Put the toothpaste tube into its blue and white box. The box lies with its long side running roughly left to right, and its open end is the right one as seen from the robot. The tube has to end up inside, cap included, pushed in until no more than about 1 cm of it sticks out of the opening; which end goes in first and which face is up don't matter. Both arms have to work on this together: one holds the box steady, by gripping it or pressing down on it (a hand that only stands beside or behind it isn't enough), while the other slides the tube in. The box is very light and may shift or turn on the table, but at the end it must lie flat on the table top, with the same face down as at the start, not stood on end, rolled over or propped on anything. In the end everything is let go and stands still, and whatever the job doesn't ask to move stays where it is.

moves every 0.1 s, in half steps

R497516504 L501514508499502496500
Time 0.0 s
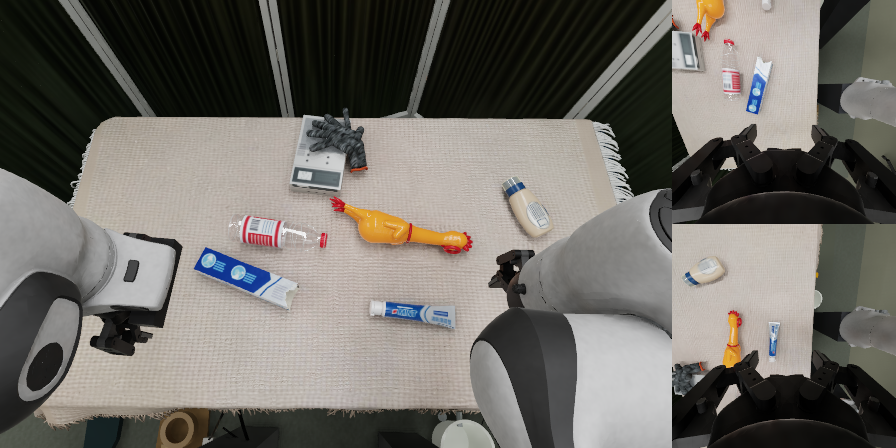C568 R558640271501600499499499400085e555555153 L435637276498600501492501400085e429556157

R495530505 L501528516499504494500
R490574515500504500500 L506568539496510485500
R482616524 L509606558494516477500
R475654529498508500500 L513640573489520468500
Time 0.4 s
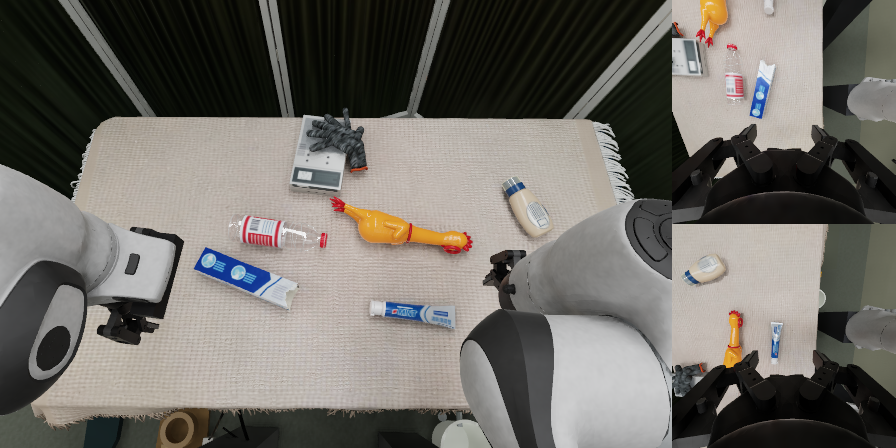C568 R558647273501600501498501400085e555554157 L435644281505600502488502401085e428553163

R471676530498510502500 L514660581485524465500
R467684531497512504500 L515668587485524465500
R466684533495512503500 L514670593485524467500
R466680533495512503500 L513664599487524468500
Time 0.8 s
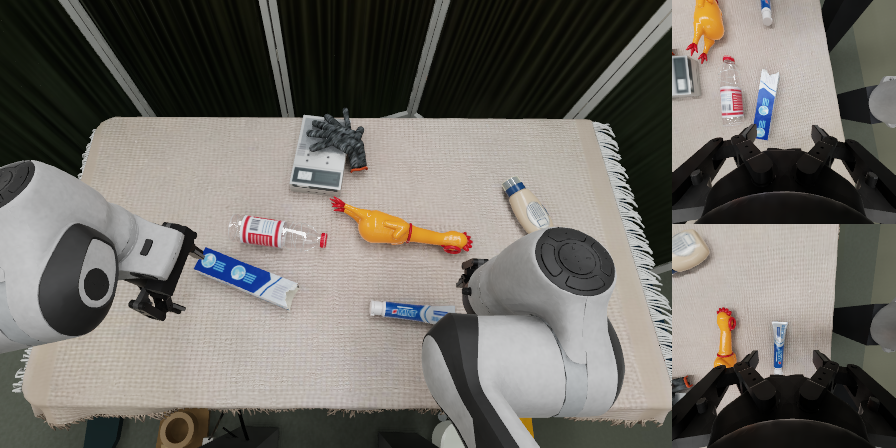C568 R554671278501600502495502400085e555549175 L438666291523597495477500403085e427548189

R466678535495512503500 L510662603489526470500
R467662531495512503500 L507646598490524474500
R469646528495510503500 L504634590491522478500
R476612523498508502500 L503602571493516483500
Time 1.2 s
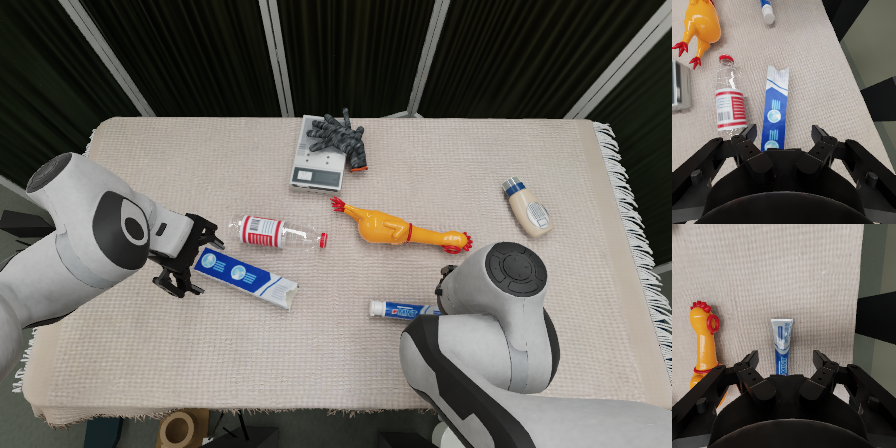C568 R551693281500600501491501400085e555548198 L439685302536593488467500406085e430551217

R482582524498506502500 L504576555496512487500
R487548520 L501544535495508491500
R491526519 L501520520497506493500
R492514515 L502504510497504493500
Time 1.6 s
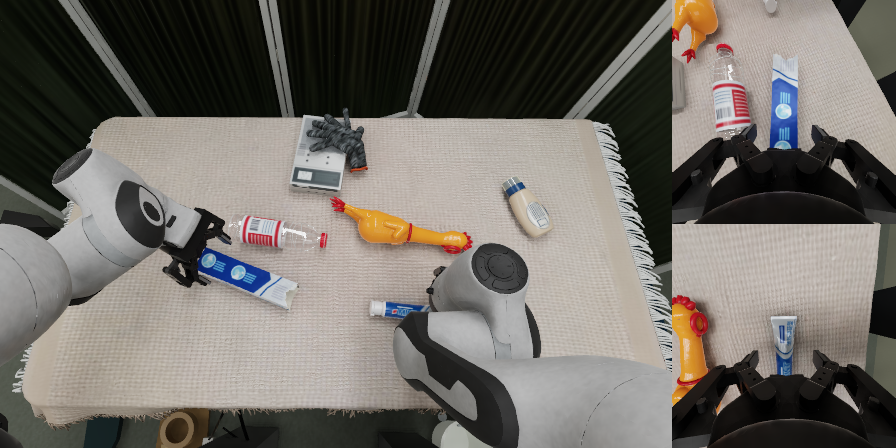C568 R550699282499600500489500401085e555550209 L439693307537592486464500407085e432555229

R494510511 L503500505499504494500
R493510507 L502500500497502493500
R493510505 L502502498497502495500
R493512503 L503502496497502495500
R495512503 L503502496
R495512503 L503502496
R495512503 L503502496
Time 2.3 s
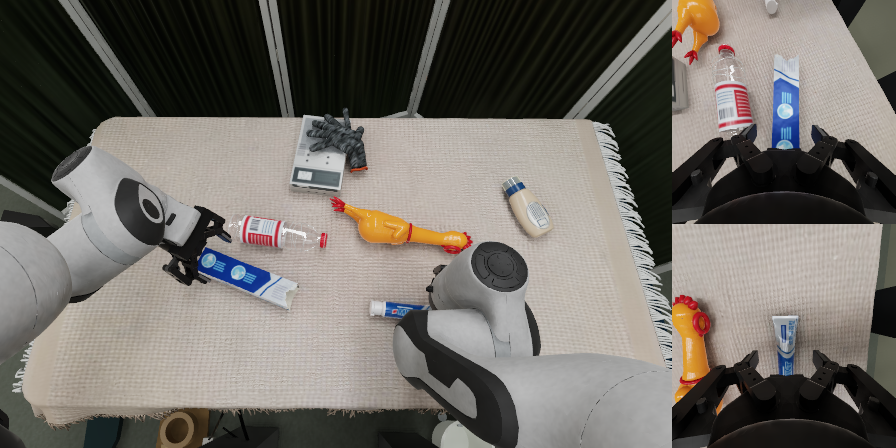C568 R550699283499600500489500401085e555550209 L439692308538592485463500407085e432556229

R495512503 L503502496
R495512503
R495510503
R495508503 L500504502
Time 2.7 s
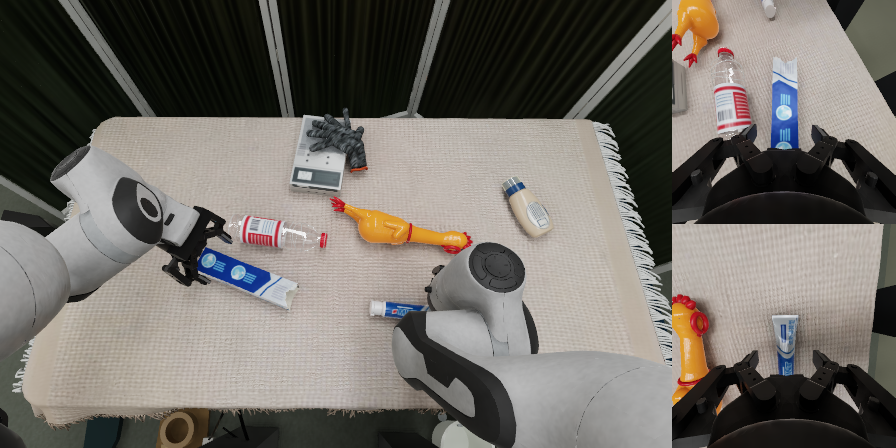C568 R549700283499600500488500401085e555550210 L440692307539591484462500407085e432556229

R497504504 L500504502
R499502504 L500504502
hold
hold
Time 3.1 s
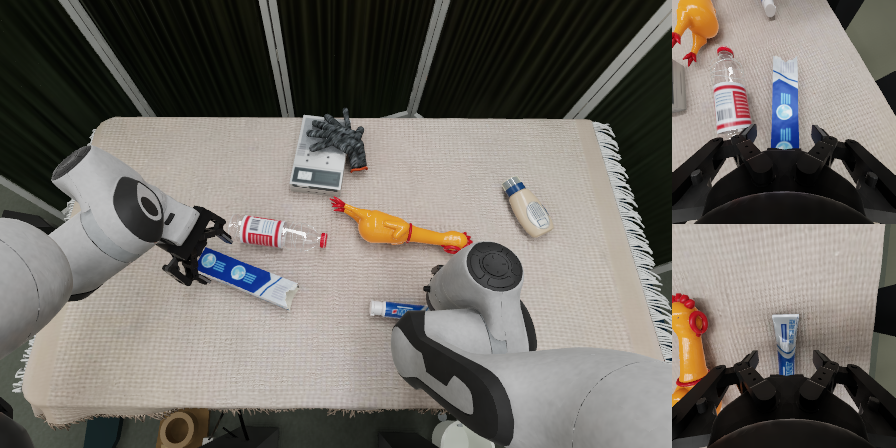C568 R549701283500600500488500401085e555550211 L439693307539591484462500407085e432556230

hold
hold
hold
R500506500500500500479 L505508497500500500487
R500512500500500500479 L507518495500500500487
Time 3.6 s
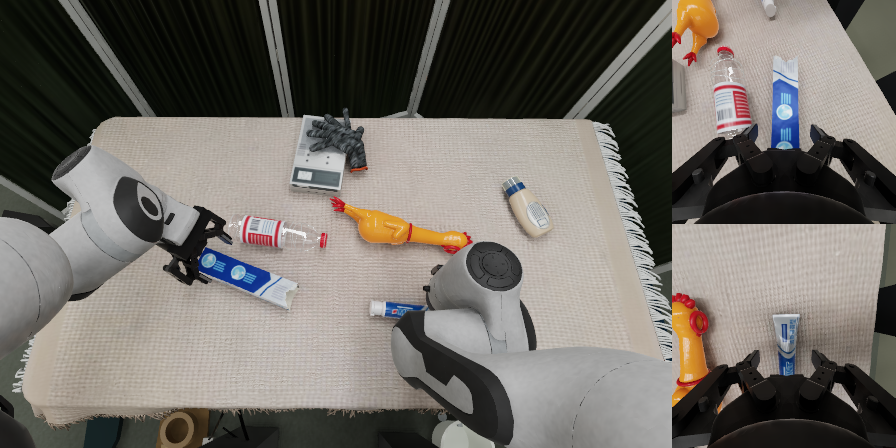C568 R549701284500600500488500401081e555550211 L439693307539591484462500407081e432556230

R500524500500500500483 L513536492500500500491
R500536498500500500492 L518552491
R500542498 L520562489
R500544498 L518568491503502505500
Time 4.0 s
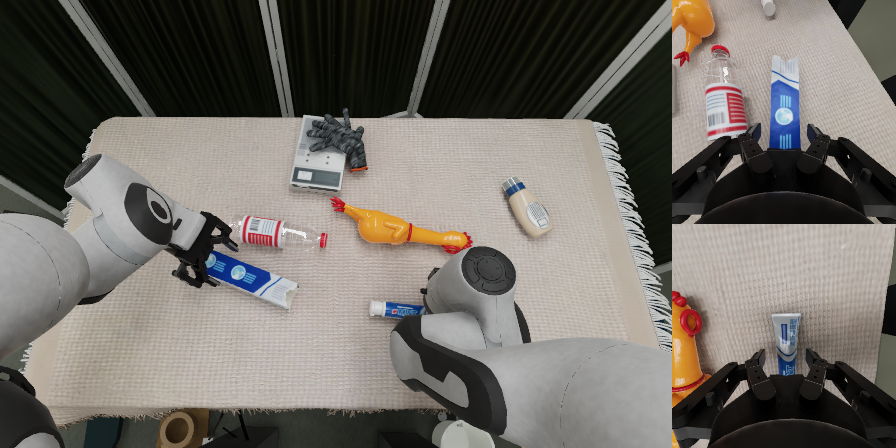C568 R549705283500600501489500401064e555552215 L442698306541589483462499407072e433558234

R502536498 L513558492503502505500
R504528501 L509548493503502505500
R506516503 L503530496503500505500
R508508503 L498516500505500505500
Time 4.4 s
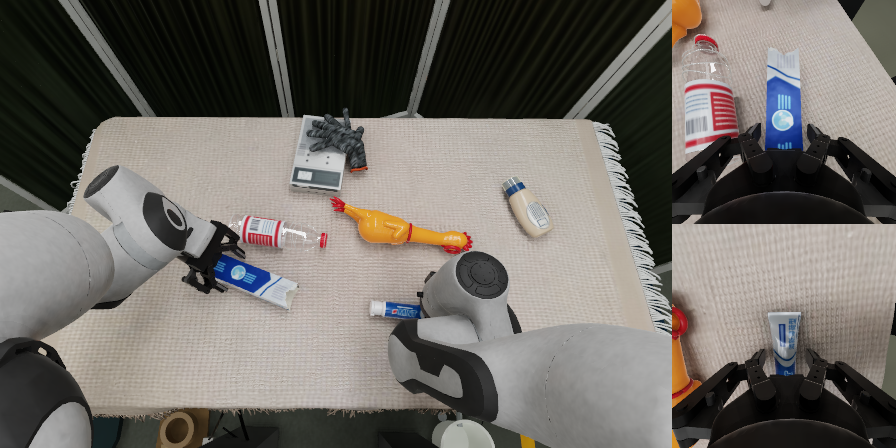C568 R548709283499600500489500401064e555554220 L444705305541589481461499408072e435561238

R508502503 L497508504505500505500
R508498503 L497504504505500505500
R508498501 L497504504505500505500
R508498501 L497504504505500505500
R508498501 L497504504505498505500
R508498501 L497504504505498505500
R508498501 L498504502505498505500
R508498501 L498504502505500505500
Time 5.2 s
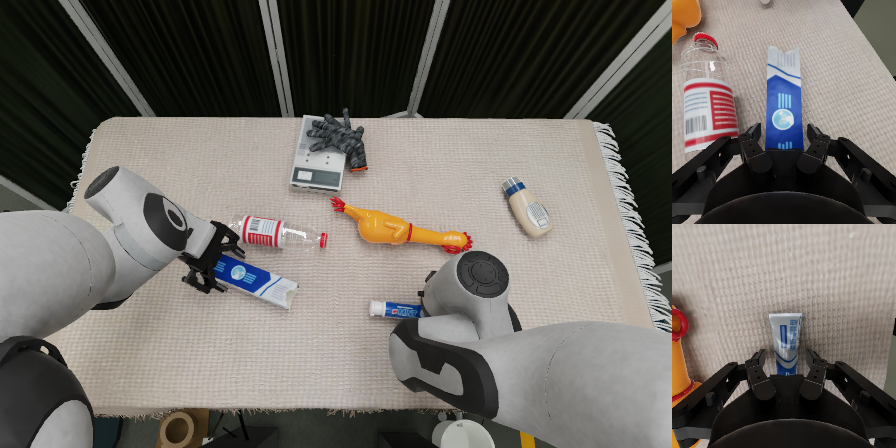C568 R548710283499600500488500401064e555554221 L444705305541590482461499408072e435561238

R504498501
hold
hold
hold
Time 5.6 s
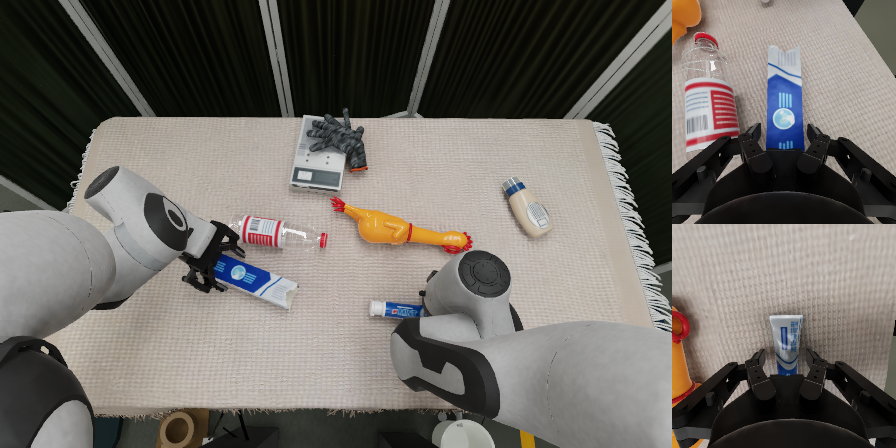C568 R549710283500600500488500401064e555554221 L444705305540590483461500408072e435561238

hold
L501502496
L501500494
L501498496
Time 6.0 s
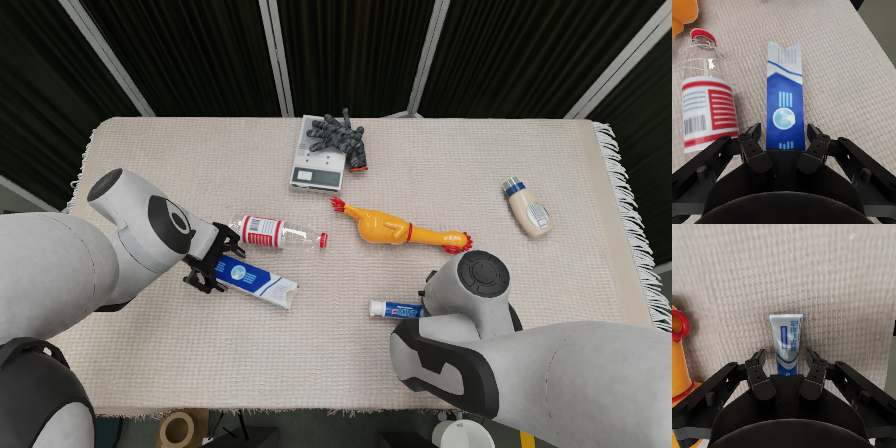C568 R549710283500600500488500401064e555554221 L444706305539591484461500408072e435561238

L500496498
L500494498
L500494498
L500494498
L500494498
L500494498
L500494498
R500500498500500500460 L500494498500498500460
R500500498500500500460 L500494498500498500460
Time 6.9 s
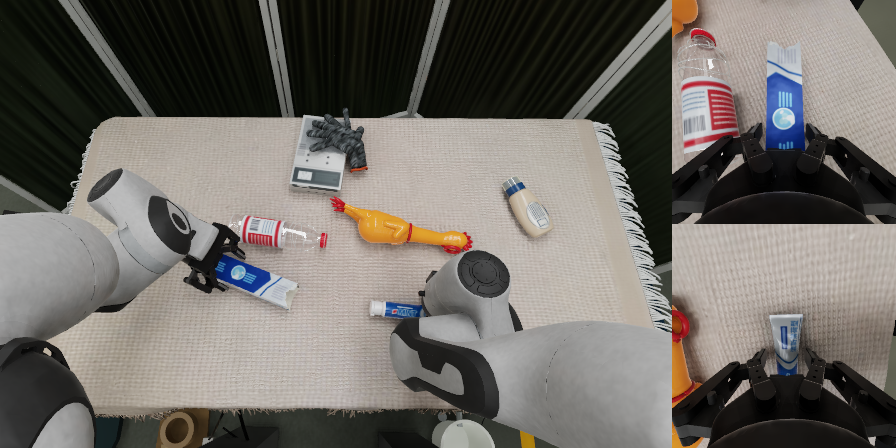C568 R549710283500600500488500401060e555554221 L444706305539591484461500408068e435561238

R500500498500500500460 L500496498500498500460
R500500498500500500460 L500496498500498500460
R500500498500500500460 L500498498500498500460
R500500498500500500463 L500498498498498500460
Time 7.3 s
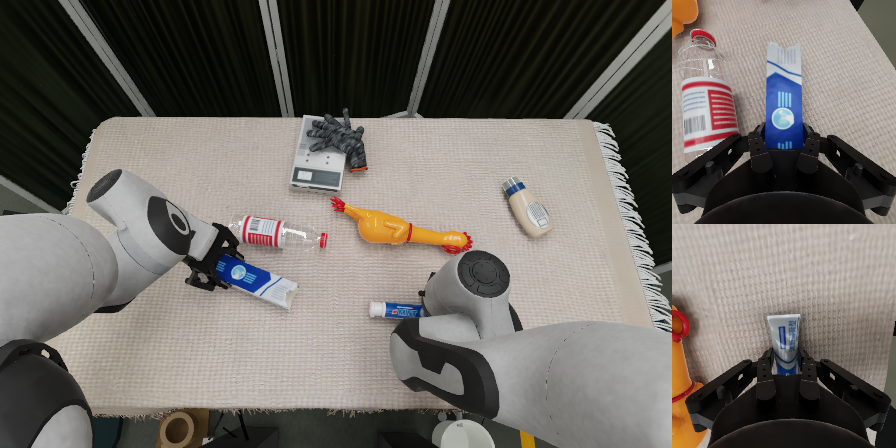C568 R549710283500600500488500401037e555554221 L444706305539591484461500408052e435561238

R500500498500500500464 L500498500500498500460
R500500498500500500464
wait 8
R500484498 L500500500
R498470498 L500502498
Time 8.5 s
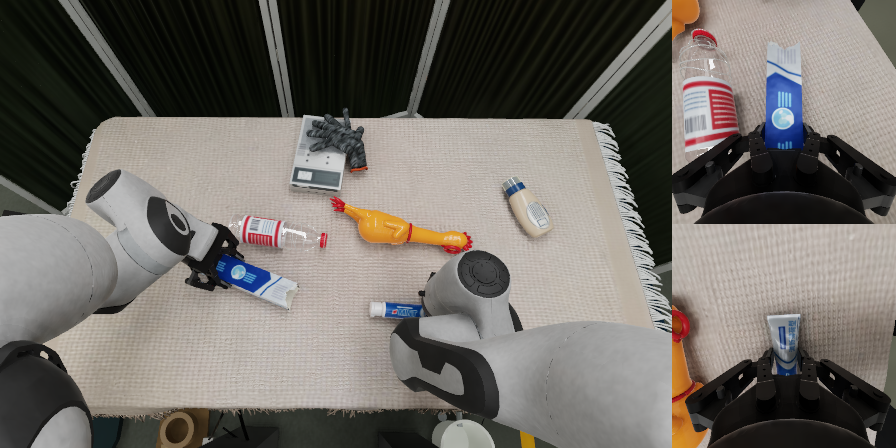C568 R549709283500600500488500401036e555554220 L444706305539591484461501408052e435560238

R465458492500508498490
R431448487498514498490
R388458478497524495490
R358474474497530493490
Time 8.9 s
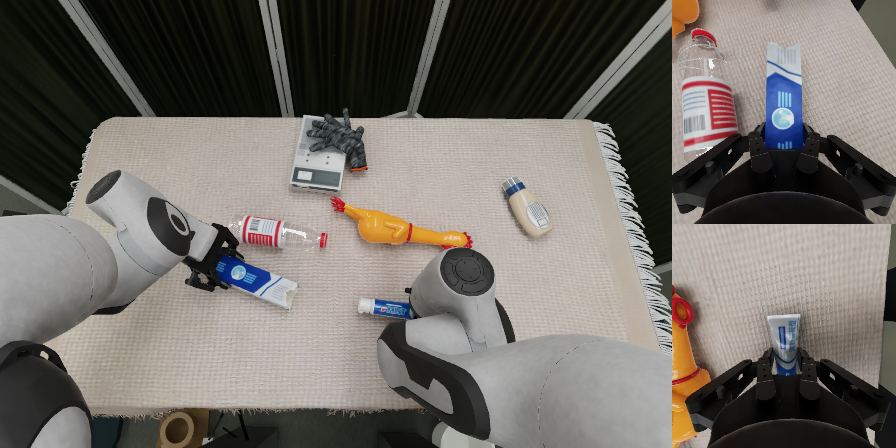C568 R540705283501600500481500402036e552552216 L444706305539591484462500408052e435560238

R347488470497532493490
R346500472497534493490
R367506481497532493490
R386512492495532493490
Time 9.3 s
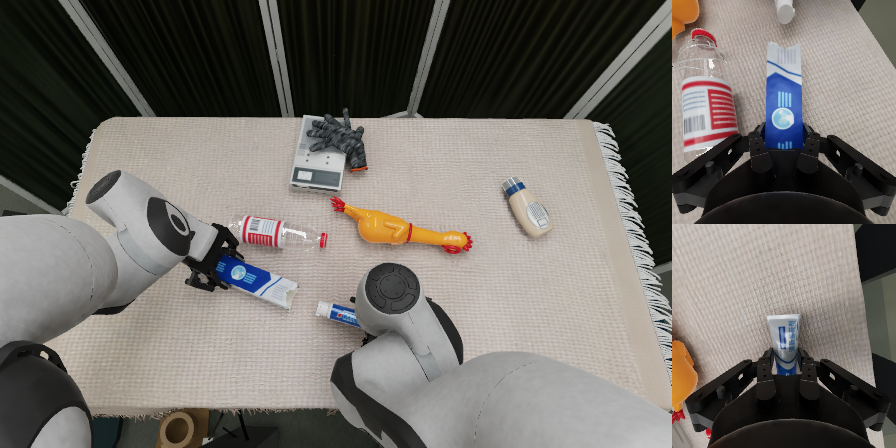C568 R518704277503600500467501405036e547552214 L444706305539591484462500408052e435560238

R423520502495522495490
R450528508495516495490
R476526512496510497490
R488520512496506497490
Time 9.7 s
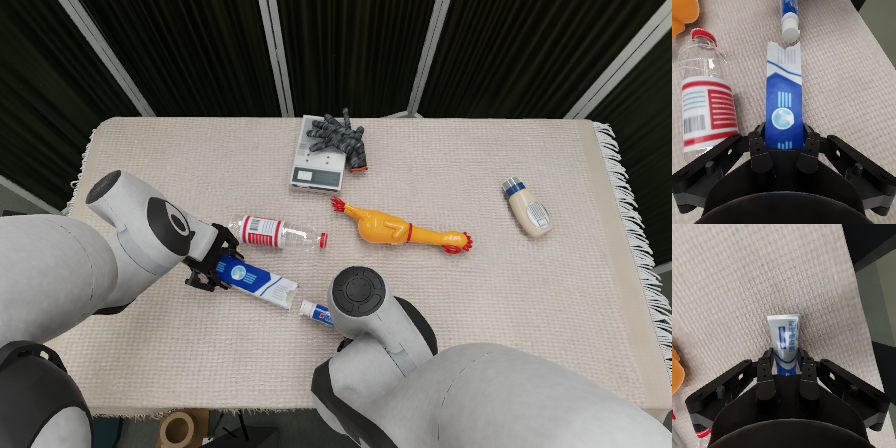C568 R510706276504600499461501408036e544553217 L444706305539591484462500408052e435560238

R492512513
R492506515
R492504515
R494504515
R494504513
R494504513
R494504513
R494504513
